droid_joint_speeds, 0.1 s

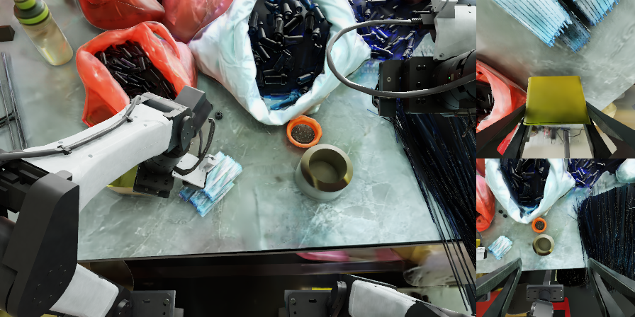R joints -13 78 99 -84 -6 -12, 276 -259 319, 46 -1 -89, 0 -100 1, 98. L joints -25 95 58 -57 -23 70, 264 163 68, 10 39 -92, -99 10 -7, 74. Camera -2 -4 697, 43 -2 -90, 0 -100 2

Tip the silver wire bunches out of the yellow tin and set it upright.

[0.00, 0.00, 0.00, 0.00, 0.00, 0.00, 0.00, -0.01, 0.03, -0.04, 0.05, -0.02, 0.00, 0.67]
